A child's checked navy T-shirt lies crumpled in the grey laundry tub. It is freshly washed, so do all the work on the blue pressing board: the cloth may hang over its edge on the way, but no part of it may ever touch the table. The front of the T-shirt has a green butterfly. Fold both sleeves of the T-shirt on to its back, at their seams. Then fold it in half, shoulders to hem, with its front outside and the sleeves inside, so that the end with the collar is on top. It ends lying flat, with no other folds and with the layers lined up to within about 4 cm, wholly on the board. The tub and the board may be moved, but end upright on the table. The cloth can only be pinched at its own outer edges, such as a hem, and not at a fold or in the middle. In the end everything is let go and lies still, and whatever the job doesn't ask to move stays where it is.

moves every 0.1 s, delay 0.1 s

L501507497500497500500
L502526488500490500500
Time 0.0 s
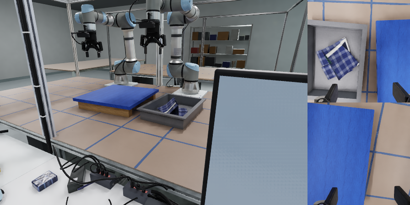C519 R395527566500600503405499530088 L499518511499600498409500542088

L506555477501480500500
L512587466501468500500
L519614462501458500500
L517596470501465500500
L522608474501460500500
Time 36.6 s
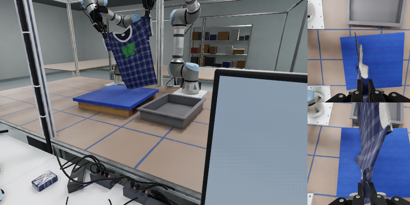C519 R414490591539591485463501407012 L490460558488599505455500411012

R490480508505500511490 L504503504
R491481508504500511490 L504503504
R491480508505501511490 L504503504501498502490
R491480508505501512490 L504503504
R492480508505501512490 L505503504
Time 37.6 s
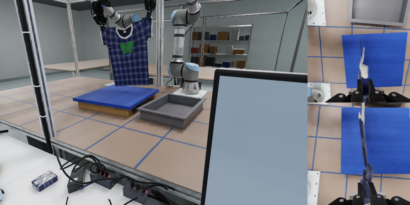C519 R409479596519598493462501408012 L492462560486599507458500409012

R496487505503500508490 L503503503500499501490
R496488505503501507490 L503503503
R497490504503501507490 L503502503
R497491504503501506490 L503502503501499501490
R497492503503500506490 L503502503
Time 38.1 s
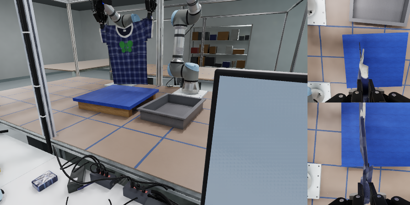C519 R408475598511599496461500408012 L493463561485599507459500409012

R498492503502500506490 L503502503
R498493503502500505490 L503502503
R498493503502500505490 L503502503500499501490
R498494503502500504490 L503501503
R498494502502500504490 L502501502
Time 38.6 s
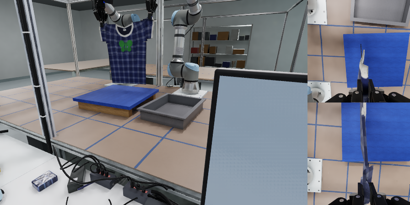C519 R408472599505600498461500408012 L494463562484598507459500409012

R498495502502500503490 L502501502
R499496502501501503490 L502501502
R499497502501501503490 L502501502
R499497502501501503490 L502501502
R499497502501500503490 L502501502
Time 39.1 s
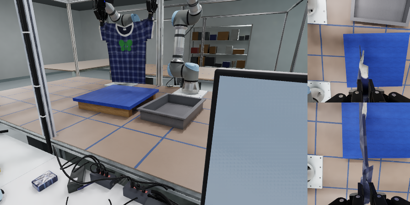C519 R407471600502600499461500408012 L494464562484598507460500408012

R499496502501500503490 L502501502501499501490
R499497502501500503490 L502502502
R500497502501500503490 L502502502
R500497502501500503490 L503502502
R500497502502500503490 L503502502
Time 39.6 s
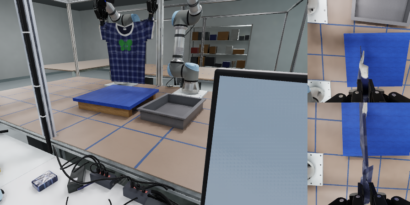C519 R407470600499600500461500408012 L495464563483598508461500408012

R499497502502500503490 L503501502
R499498501 L502501502
hold
hold
hold
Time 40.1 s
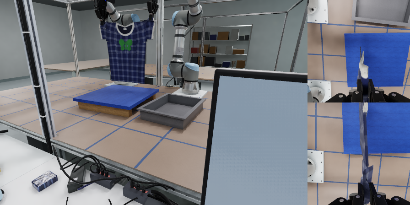C519 R408469601496600502461500408012 L495465563483598508461500408012

hold
hold
hold
hold
hold
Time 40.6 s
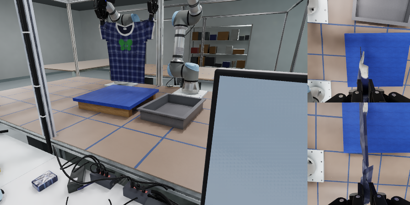C519 R407469601496600502461500408012 L496465563483598508461500408012

hold
hold
hold
hold
hold
hold
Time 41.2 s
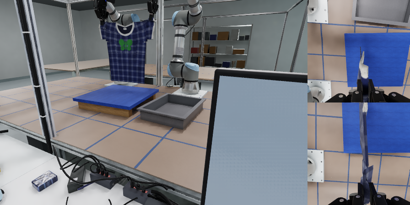C519 R407469601496600502461500408012 L496465563483598508461500408012

hold
hold
hold
hold
hold
hold
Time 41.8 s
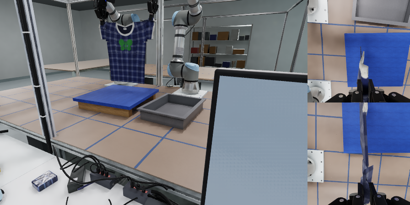C519 R407469601496600502461500408012 L496465563483598508461500408012

hold
hold
hold
hold
hold
hold
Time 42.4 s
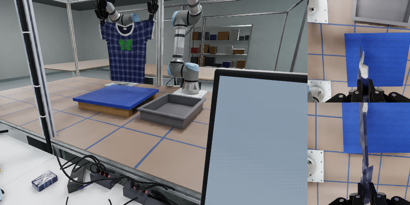C519 R407469601496600502461500408012 L496465563483598508461500408012

hold
R502504504 L501505503
R503509507 L503509507
R505513510 L504514510
R505516512 L506516513
R503518507 L503518508
R501520502 L501520503
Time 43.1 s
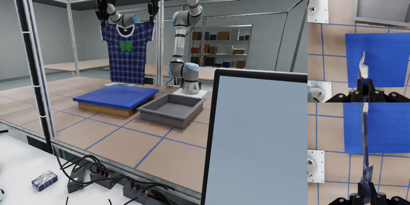C519 R408472603496600502461500408012 L496467565483598508461500408012

R499521496 L499521497
R497521493 L497520494
R496519489 L496519490
R494517486499500500490 L495517487499500501490
R493516484 L494516485
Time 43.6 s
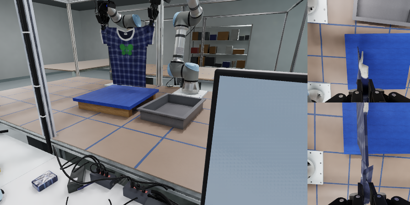C519 R408478602496600502461500408012 L496473564483598508461500408012

R492516482498500500490 L493516483
R492516481 L492516482498500501490
R492516481 L492516482
R492516481498500501490 L492515481
R492515482 L493514482
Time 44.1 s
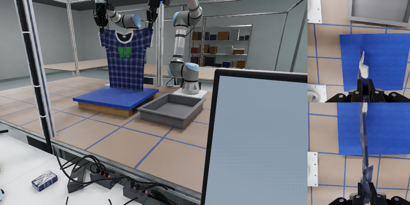C519 R406482597496600500461499408012 L494478559482598506461499408012

R492515482 L493514482499500500490
R492515481 L493515482
R492515481499500501490 L493515482498500501490
R492515481 L493516482
R492515481 L493516481
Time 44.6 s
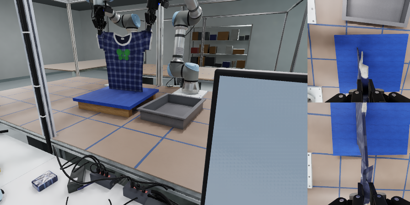C519 R403486592495600499461497408012 L492482554481598505461497408012

R492516481498500500490 L492516481
R492516480 L492515481498500500490
R492515481 L492514482
R492515481498500500490 L493514483
R492515481 L493515483498500501490
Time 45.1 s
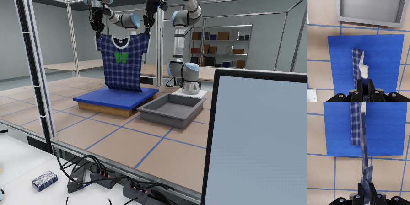C519 R401491586494600497461495408012 L489486548481598503461495408012

R492515481 L493515483
R492516481499500501490 L492516482
R492516481 L492516481
R492516481499500501490 L492516481499500501490
R492516481 L492516481
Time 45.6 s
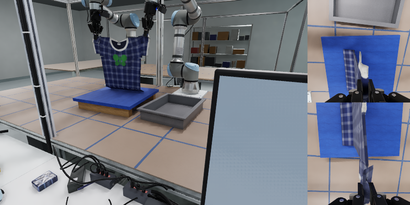C519 R399495581494600496461494408012 L487490543480598502461493408012

R492515482498500501490 L493514483
R492515482 L493514483498500501490
R492515482 L493514483
R492515481 L492515482
R492515481499500501490 L492516481
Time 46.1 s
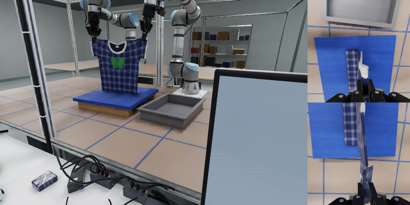C519 R396499575493600494461492408012 L485494538479598500461492408012

R492516481 L492516481498500500490
R492516481498500501490 L493516481
R492516481 L493516481
R492515481 L493515483
R492515481 L493515483499500501490
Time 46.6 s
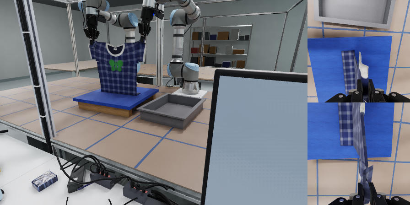C519 R394503570492599492461490408012 L482499532479598498461490408012

R492515481499500500490 L493515482
R492515481 L493515482498500501490
R492515481498500501490 L492515482
R492515481 L492515482
R492515480 L492516481
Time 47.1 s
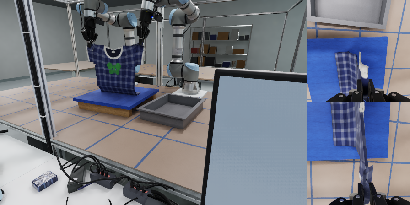C519 R392507564492599491461489409012 L480503527478597497461488409012

R492516481 L493516481498500501490
R492515482499500501490 L493515482
R492516483498500501490 L494516483
R492517483 L494517485498500501490
R493518485497500501490 L495518486498500501490
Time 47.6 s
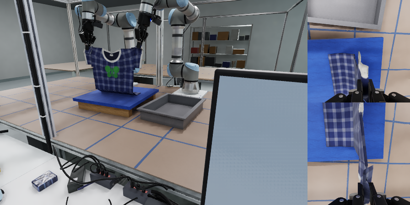C519 R390512559491599490461487409012 L478507522477597495461487409012

R494519486 L495518487497500501490
R494518487497500501490 L495517488
R495517488 L496516489
R496514490 L497514491498500501490
R496513491498500501490 L497513492
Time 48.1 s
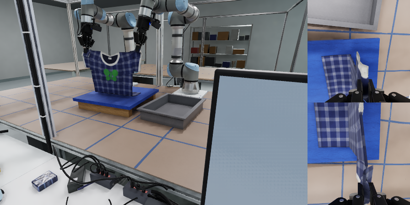C519 R388516555489599487461484409012 L476512518476597493462484409012

R497512492 L497512493
R497511493 L497511493498500501490
R497511493 L497510494
R497510494499500500490 L498509494
R497509494 L498509495
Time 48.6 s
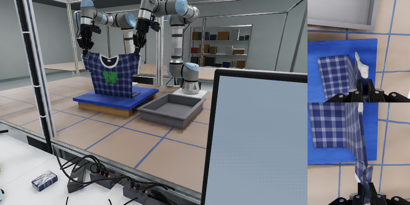C519 R387519552489598485461482410012 L475515515475596491462482409012

R498509495 L498508495
R498508495499500500490 L499507496499500500490
R498507495 L499507496
R498507496 L499506496
R498506496 L499506497
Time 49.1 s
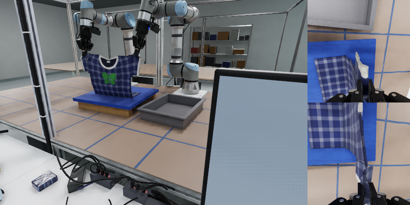C519 R386521551489598484461481410012 L474517514475596490462481410012

R499506497499500500490 L499505497
R499506497 L499505498499500500490
R499505497 L499505498
R499505497 L499505498
R499505497 L499505498
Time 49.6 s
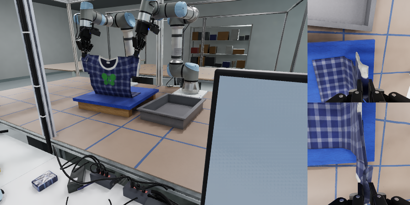C519 R386523550488598483461480410012 L474518513475596489462480410012

R499505497 L499505498
R499505497499500501490 L499505498
R499505497 L499504498
R499505497 L499504498499500501490
R499505497 L499504498
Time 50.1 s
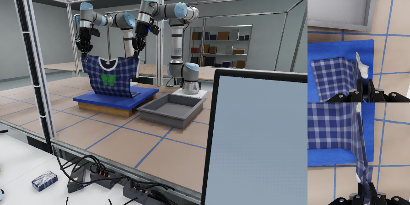C519 R385524549488598482462479410012 L474519512475596489462480410012

R499504498 L500504499
R499504499 L500503500
R500503499
R500502500
R500502500
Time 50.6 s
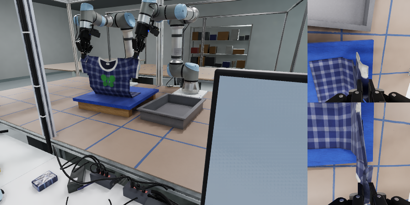C519 R385524549487598482462478410012 L474521512474596488462479410012

hold
hold
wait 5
R500502499502507498490 L499502500503493499490
R501504499505515496490 L498504500506486499490
R501505499507522494490 L498506499509478498490
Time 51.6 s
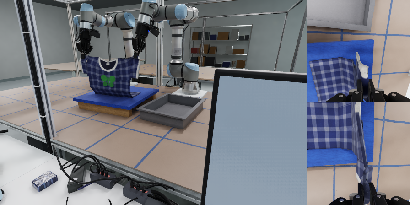C519 R385525549488598483460479411012 L474520512474596488463479409012

R502506499508527493490 L497507500511474498490
R502507499509529493490 L497508500512471498490
R502507499509530493490 L496509500512470498490
R502507498510531493490 L496509500512469498490
R503508498510531492490 L496509500512469498490
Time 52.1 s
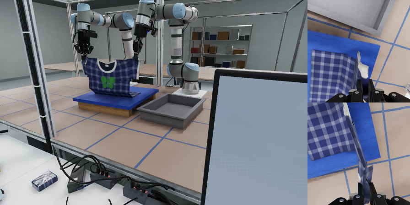C519 R386527548491599494437490423012 L473522512478597492488490401012

R503508498510531492490 L495509500512469498490
R504508498510531492490 L495509501513469498490
R503508498508532493490 L494510501511468499490
R504508497507532494490 L494510501510468499490
R504508497505533496490 L493510501507467499490
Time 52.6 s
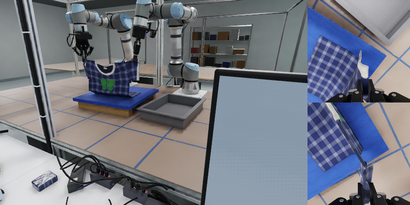C519 R387530548499600506415502447012 L472525512482598498520502402012

R505508496504533497490 L492510501506467499490
R505508496504533498490 L492510502504467499490
R505508495503533498490 L491510502503467499490
R506509495503533498490 L491511503503467499490
R506509496503534498490 L491511503503467499490
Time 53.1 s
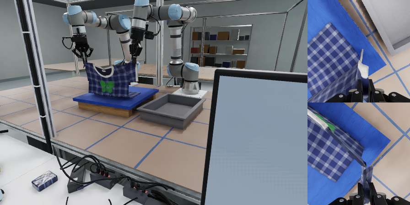C519 R388533547505599509403507479012 L470527512483599498552507415012

R507508497503534499490 L492511504503467499490
R507508498503534499490 L492511505503467498490
R509508500501534499490 L493511508502466499490
R510509502500533499490 L493511510501466500490
R512509506499533499490 L494511514500467501490
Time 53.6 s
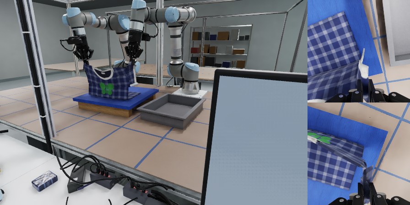C519 R390535546510599510401508514012 L468530514485599495578508438012

R513507509497532499490 L496511518499467502490
R511505508497525499490 L497507515499475502490
R512505510497525500490 L498507517498475502490
R512505511497525500490 L499507518498476502490
R510504510497521500490 L499506516498479502490
